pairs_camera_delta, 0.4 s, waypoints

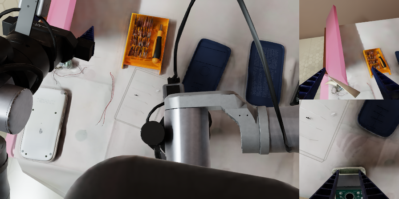R 58 88 836, -1 7 100, 100 -8 2, 45. L -164 -154 733, 26 -59 77, 95 30 -8, 103. Camera 852, 0 -27 -96

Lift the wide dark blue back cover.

R: position x=+0 y=+0 z=+1 grip=+12
